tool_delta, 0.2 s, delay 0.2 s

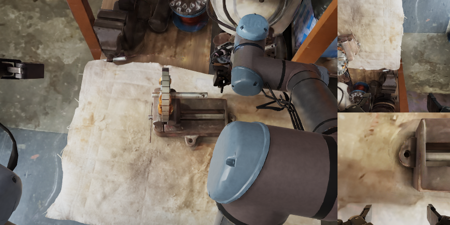R 218 979 490, 4 100 -5, -100 4 0, 87. L -298 572 335, 7 86 50, -99 2 11, 88. Camera 1010, 0 92 39, 100 0 0

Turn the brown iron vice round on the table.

R515501529496494501500
